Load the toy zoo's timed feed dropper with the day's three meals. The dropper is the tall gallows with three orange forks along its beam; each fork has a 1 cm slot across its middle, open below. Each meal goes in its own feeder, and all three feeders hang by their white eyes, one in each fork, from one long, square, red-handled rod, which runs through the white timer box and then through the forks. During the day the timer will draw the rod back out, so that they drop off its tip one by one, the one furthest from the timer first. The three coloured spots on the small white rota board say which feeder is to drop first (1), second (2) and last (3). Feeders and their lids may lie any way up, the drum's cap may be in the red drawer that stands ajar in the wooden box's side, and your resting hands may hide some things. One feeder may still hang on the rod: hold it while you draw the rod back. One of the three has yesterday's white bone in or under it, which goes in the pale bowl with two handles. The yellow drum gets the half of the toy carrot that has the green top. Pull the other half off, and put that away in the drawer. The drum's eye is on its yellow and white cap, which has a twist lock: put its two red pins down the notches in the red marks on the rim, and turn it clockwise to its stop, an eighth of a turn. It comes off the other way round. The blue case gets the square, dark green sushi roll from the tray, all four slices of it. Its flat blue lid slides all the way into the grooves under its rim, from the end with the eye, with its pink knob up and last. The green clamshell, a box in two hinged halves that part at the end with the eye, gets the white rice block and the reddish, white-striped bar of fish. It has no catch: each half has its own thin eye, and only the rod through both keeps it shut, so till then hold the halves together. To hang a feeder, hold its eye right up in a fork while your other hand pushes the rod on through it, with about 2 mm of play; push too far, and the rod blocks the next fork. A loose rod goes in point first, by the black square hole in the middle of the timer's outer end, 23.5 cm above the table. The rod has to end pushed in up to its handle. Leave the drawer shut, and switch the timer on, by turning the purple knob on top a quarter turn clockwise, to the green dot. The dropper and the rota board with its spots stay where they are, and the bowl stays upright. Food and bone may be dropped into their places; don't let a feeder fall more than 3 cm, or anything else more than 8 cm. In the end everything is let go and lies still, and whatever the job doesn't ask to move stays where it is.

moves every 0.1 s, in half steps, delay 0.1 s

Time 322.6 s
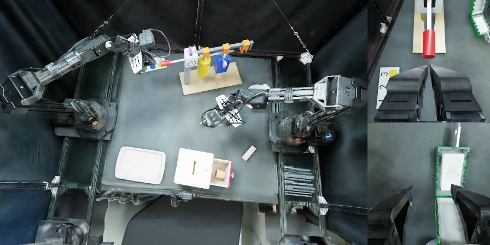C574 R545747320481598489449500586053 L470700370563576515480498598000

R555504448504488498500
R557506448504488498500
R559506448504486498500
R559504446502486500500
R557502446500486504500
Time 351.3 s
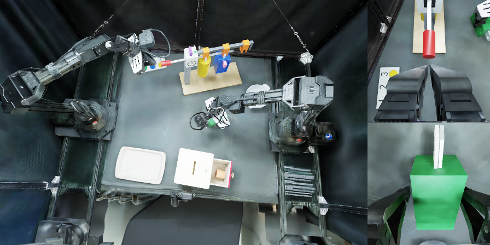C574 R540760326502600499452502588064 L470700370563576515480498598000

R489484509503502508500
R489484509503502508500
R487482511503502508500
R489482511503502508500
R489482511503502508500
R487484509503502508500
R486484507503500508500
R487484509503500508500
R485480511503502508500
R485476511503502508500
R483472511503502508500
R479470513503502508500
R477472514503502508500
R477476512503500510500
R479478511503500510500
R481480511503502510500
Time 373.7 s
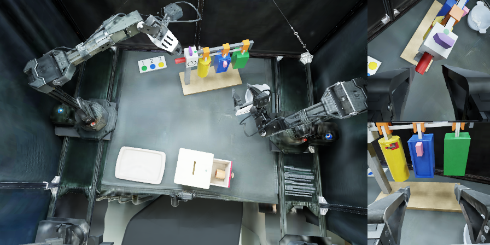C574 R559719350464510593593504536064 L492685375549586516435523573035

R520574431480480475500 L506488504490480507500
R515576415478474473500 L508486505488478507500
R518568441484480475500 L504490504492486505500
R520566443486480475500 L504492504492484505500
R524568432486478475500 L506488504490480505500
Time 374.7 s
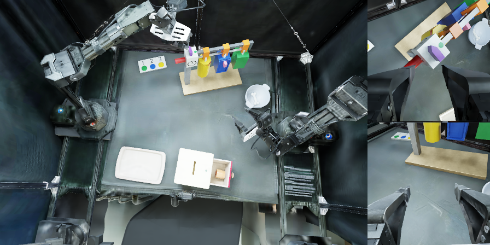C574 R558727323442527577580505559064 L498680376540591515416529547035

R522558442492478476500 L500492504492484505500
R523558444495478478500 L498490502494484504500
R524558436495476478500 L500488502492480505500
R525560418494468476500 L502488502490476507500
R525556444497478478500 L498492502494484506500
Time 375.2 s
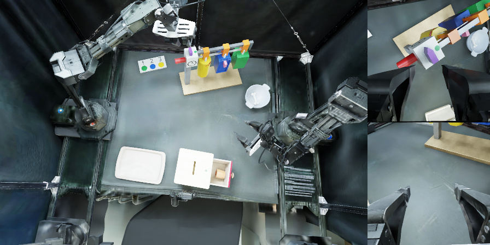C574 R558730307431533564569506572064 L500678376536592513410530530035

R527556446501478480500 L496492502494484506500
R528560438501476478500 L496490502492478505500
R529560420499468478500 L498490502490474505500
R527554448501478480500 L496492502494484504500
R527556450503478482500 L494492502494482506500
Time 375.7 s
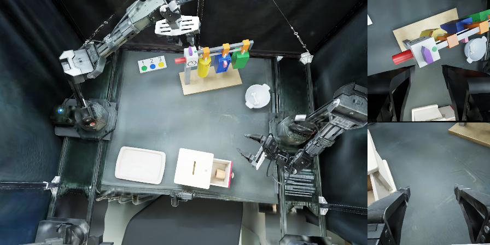C574 R559733291422536551556506582064 L502677376532594512406530514035

R526560440503476482500 L496492502492478506500
R528562432503472480500 L496492502492474506500
R530564430505470480500 L494494502492474505500
R529566428505470482500 L494494502492472505500
R530566434507472482500 L494494502494472504500
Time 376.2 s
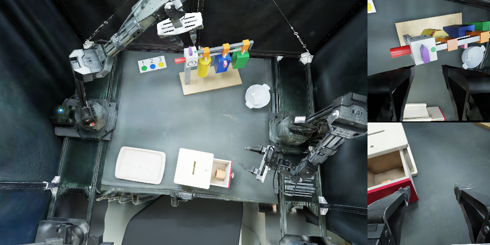C574 R560737276415538537542505590064 L503676376527596511404528494035

R528568436507472482500 L496508504496480504500
R526570438509472481500 L498522504498490504500
R526570444509474481500 L498526506500494504500
R521570457509478481500 L494520506500496504500
R518570469509482481500 L488508503
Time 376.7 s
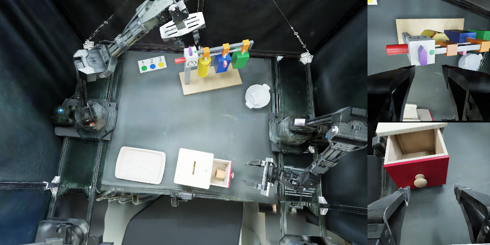C574 R560741260411539522526504597064 L505678376525596511405527483035

R515566479509486483500 L486502501
R517562489509488483500 L486498501
R512556503509492483500 L486496501
R509552515509496483500 L486496501
R506550524509500483500 L486494501
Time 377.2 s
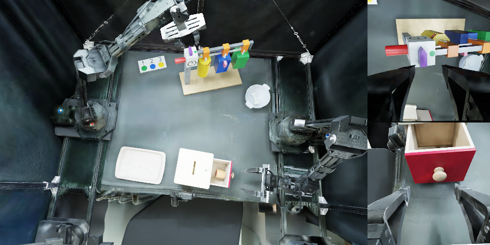C574 R559744253409540515517503598064 L505680376525596511405527483035

R506550526509500483500 L486494501
R506550524509498481500 L486496501
R508552524509498481500 L486496501
R513550521509498483500 L486496501
R519548519507498484500 L486494501
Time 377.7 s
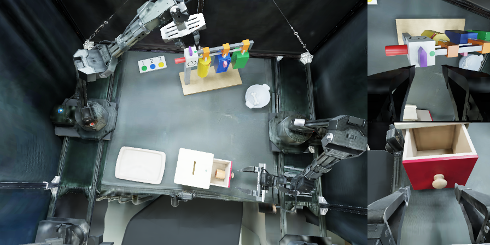C574 R555745254410540516518503598064 L505680376525596511405527483035

R523550517509498481500 L486496501
R525550516509498481500 L486496501
R525550518507498482500 L486496501
R525550520509498483500 L486496501
R525550520509498483500 L486494501
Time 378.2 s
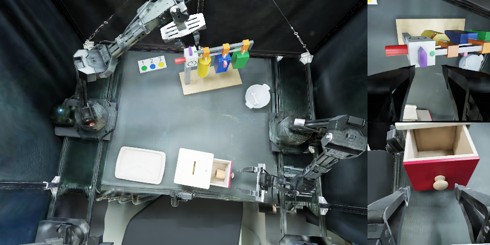C574 R554744253410540515518503598064 L505680376525596511405527483035

R525550520509498483500 L486496501
R525550520509498483500 L486496501
R525550520509498483500 L486496501
R525552522509498481500 L486494501
R525552520509498481500 L486496501
R525552522509498481500 L486496501
R525550520509498483500 L486496501
R500500500500500500500 L500500500500500500500
R500500500
R506514504
R517538511505498488500 L492496501
R521544513505498486500 L492496501
R521546515507498484500 L492496501
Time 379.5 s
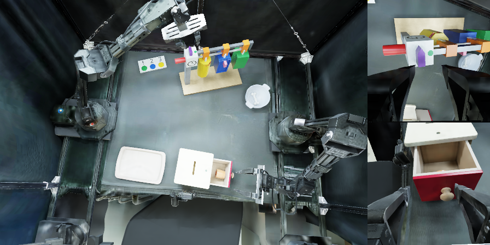C574 R552739252407533515518507598064 L506680376526596510405527483035

R523548515505498484500 L492496503
R523548515505498484500 L492496503
R525562520509498479500 L492496503
R532588532512496469500 L492496503
R536598538516496467500 L492496503
R534588538514498471500 L494496500
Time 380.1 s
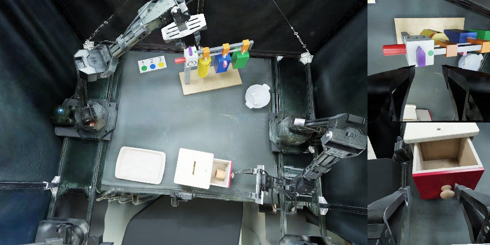C574 R552741252408536514518506598064 L506680376525596510405527483035

R532570532513500477500 L494496502
R530558528511500479500 L496498500
R528556528511500481500 L496496500
R528554526509498481500 L496496500
R528554526509498481500 L496496500
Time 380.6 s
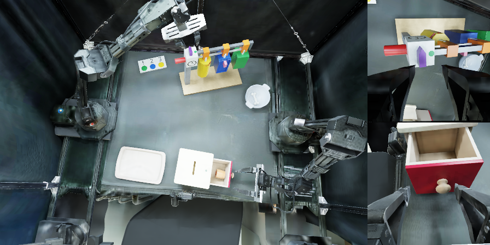C574 R553744253409539515518504598064 L505680376525596511405527483035

R528554526511498481500 L496496500
R528554526509498481500 L496498500
R528554526509498481500 L496496500
R528554526511500481500 L496496500
R528554526509500481500 L496496500
R526552524509498481500 L496496500
R526552524509498481500 L496496500
R528552524509498481500 L496496500
R528552524509498481500 L496496500
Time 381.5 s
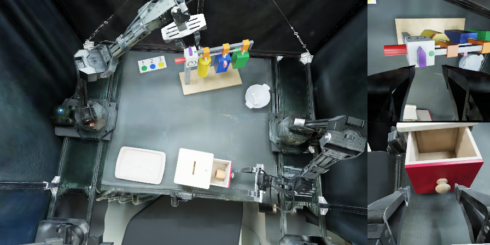C574 R553745253409540515518503598064 L505680376525596511405526483035

R528552524509498481500 L496498500
R528552524511498481500 L496496500
R500500500500500500500 L496496500
L496496500
R506514504 L496496500
R519538511505498486500
R527556520509498479500
R542582531512496471500
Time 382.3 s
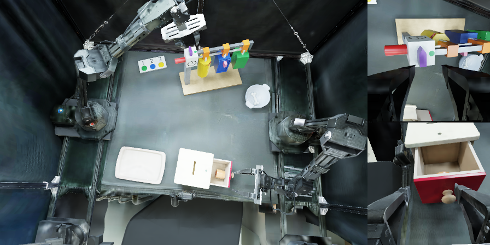C574 R550739251407534515518507598064 L505680376525596511405527483035

R549594539514496467500
R544584537514498471500
R536570530513498477500
R532560526511498479500
R532558524511498479500
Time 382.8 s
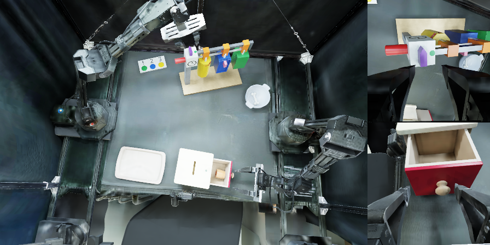C574 R552744253409539516519504598064 L505680376525596511405527483035

R532556524511498481500
R530554524509498481500
R529554522511498481500
R529554522511496481500
R529552522509496481500
R529554522509498481500
R529554522509498481500
R530554524511498481500
R530554524511498481500
R530552524509498481500
R530552524509498481500
R529552522511498483500
R500500500500500500500
hold
R506514504
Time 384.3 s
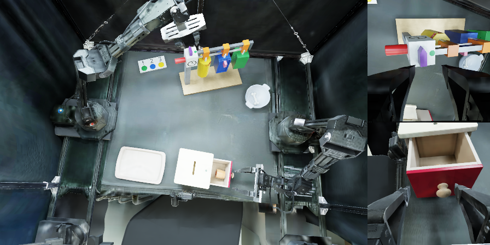C574 R551741253408536516519505598064 L505680376525596511405527483035

R517538513505498488500
R529558518509498479500
R544586531512496471500
R550598535516496467500
R546586533514496471500
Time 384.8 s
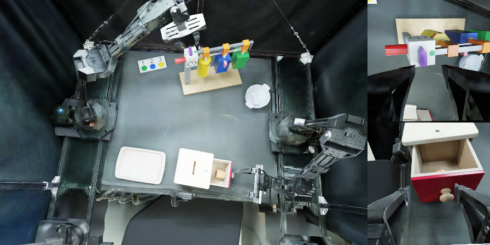C574 R551741253408536516519506598064 L505680376525596511405527483035

R538568526513496477500
R535558522511496479500
R533556522511496479500
R533556522511496479500
R533554520509496481500
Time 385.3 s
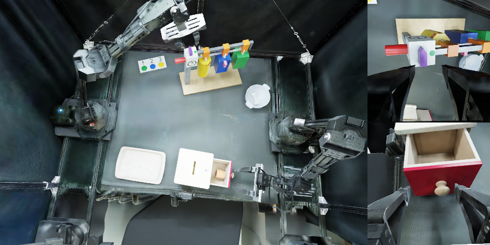C574 R552744254409539516519504598064 L505680376525596511405527483035

R533554522511496481500
R533552522511496481500
R533552522511496481500
R533552522509496481500
R533552522509496481500
R531552520509496481500
R531552520509496481500
R531552520509496481500
R531552520509496481500
R531552520509496481500
R531552520509496483500
R531552520509496483500
R525540514507498486500
R523536513507498488500
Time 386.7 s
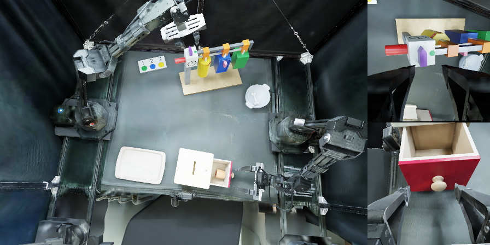C574 R553747255410541516519502598064 L505680376525596511405527483035

R523536513507498488500
R521536513507498488500
R521536513507498488500
R521534513507498488500
R521534513507498488500
R521534511505498488500
R521534511505498488500
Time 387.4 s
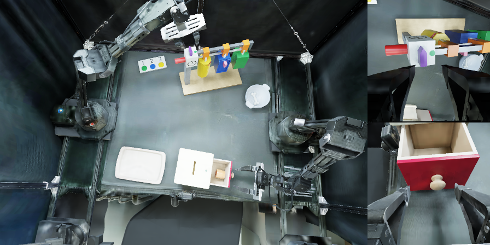C574 R553747255411542517519502598064 L505680376525596511405527483035

R521534511505496488500
R521532511505498490500
R521534513507498490500
R521534511505498488500
R500500500500500500500
hold
R504506500
R510520505501500492500
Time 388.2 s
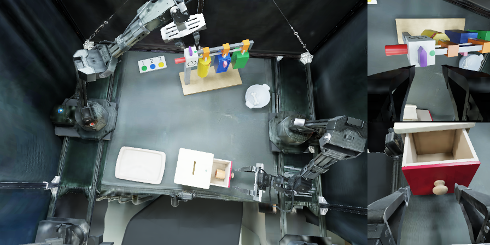C574 R552744254409538517519503598064 L505680376525596511405527483035

R517532509503498488500
R527550516507498482500
R531556518507496480500
R529552518509498481500
R525544516507498486500
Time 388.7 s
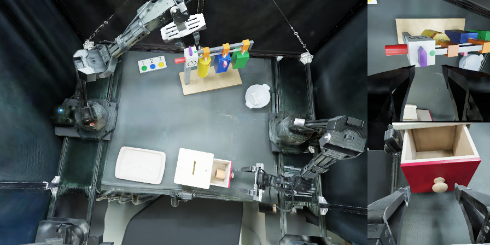C574 R553746254410541516519502598064 L505680376525596511405527483035

R523538515507498488500
R521536515507498488500
R521536513505498488500
R521536513505498488500
R521536513505498488500
R521536515505498488500
R521534513505498488500
R521534513505498488500
R521536513505498488500
R521534515507498488500
R521534513505498488500
R521534515505498488500
R500500500500500500500
hold
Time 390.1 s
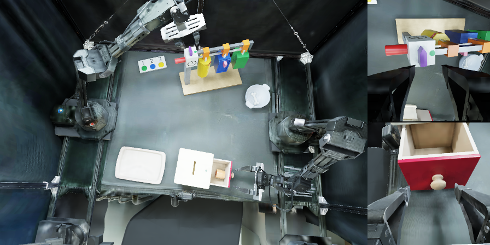C574 R553747255410541516519502598064 L505680376525596511405527483035

R504508500
R510520505501500492500
R512524507501500490500
R512526507501500490500
R512526507501500490500
R529550514505498482500 L502510502
R544576523508496471500 L504518502
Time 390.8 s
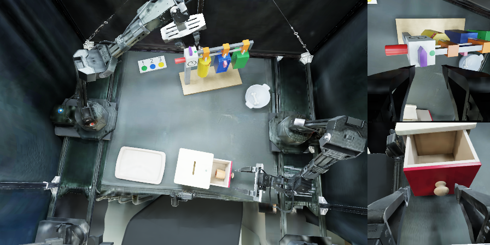C574 R552744254409538516519503598064 L505680376525596511405527483035

R544576527510496471500 L502516502
R530570524509498477500 L504516502
R513564519507498486500 L504520502
R499558520507498488500 L504524502
R487550523505500488500 L504524502
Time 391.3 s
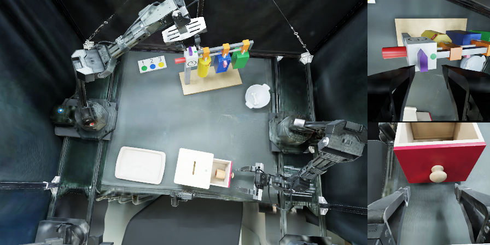C574 R554752255412545515517500599064 L506685376525596510405526482035

R474544528505500488500 L504524504
R463538524503500488500 L504526504
R455536525503502488500 L502516502
R457534523503502488500 L500506502
R473534520503500488500
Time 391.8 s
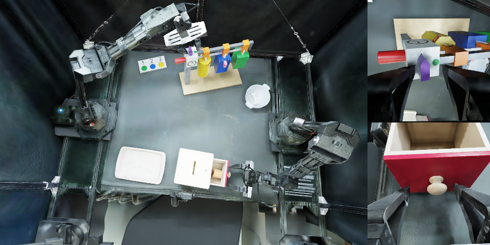C574 R544754258412545516517499599064 L507690377525596510405526482035

R483534517503500488500
R487536515503500488500
R489536517503500488500
R497536514505500488500
R501536514505500488500
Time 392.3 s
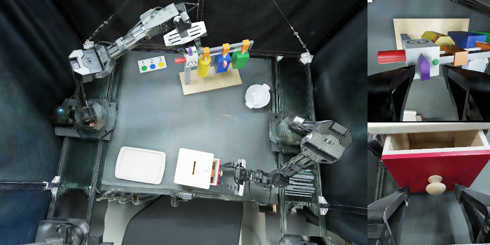C574 R536754260412545516517499598064 L507690377525596511405527482035

R503536512503500486500
R501534512503500486500
R507536512503500486500
R507536512503500488500
R505536512503500488500
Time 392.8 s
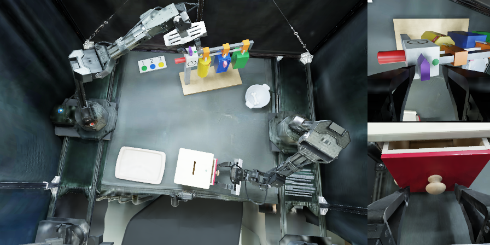C574 R533754260412545516517499599064 L507690377525596511405527483035

R507534514503500488500
R513534511501500488500
R517536509501500486500
R519536509501500486500
R519534509501500486500
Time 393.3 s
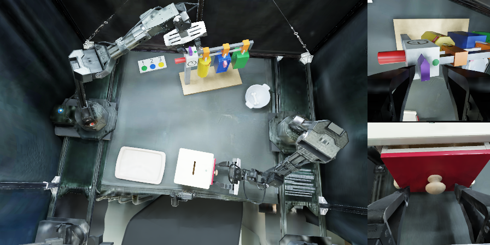C574 R531754261412545516517499599064 L507690377525596511405527483035

R519534509503500488500
R519532509503500488500
R519534509501500488500
R519534509501500488500
R519534509503500488500
R521534511503502488500
R521534511501502486500
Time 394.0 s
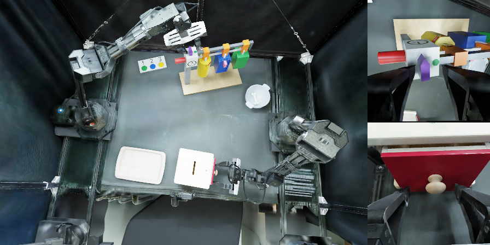C574 R531754260412544516517498599064 L507690377525596511405527483035

R521534509501500486500
R518534507501500488500
R519532509501500488500
R519532509503500488500
R519532511503502488500
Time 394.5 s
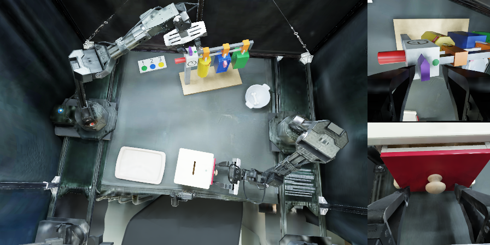C574 R531754261412545516517498599064 L507690377525596511405527483035

R519532511501502488500 L498500500500500500494
R519532509501500488500 L494502500500500500494
R521534509503500486500 L494500500500500500488
R521534509501500486500 L496498500500500500488
R521534509501500488500 L498498502500500500488
R519532509501500488500 L500498500500500498488
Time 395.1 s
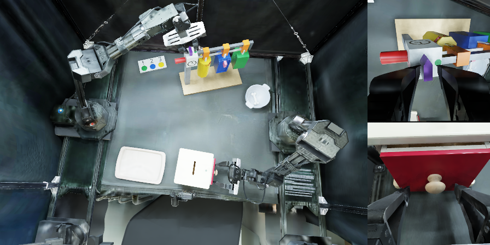C574 R531755260412545516517498599064 L506690377524596510405526482020

R513532511501502488500 L502498502510536501490
R505534514501502488500 L504496502520572505492
R501534514501502488500 L506496502524586506492
R501536514503500486500 L508496501524584506495
R505536512503500486500 L508496501518562505495
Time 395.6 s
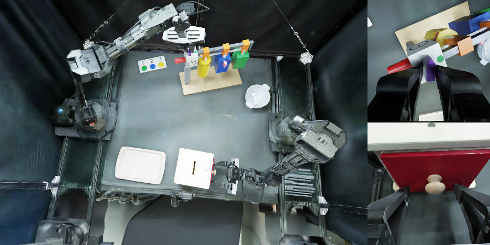C574 R529754261412544516517499599064 L505690377525596511406521526012

R505534510501500486500 L506496502518562505504
R503536510501500488500 L508496499522570507500
R507536510503500488500 L508496501518560507500
R511534509503500488500 L506496500520568507500
R517534509501500486500 L508496501525582508500
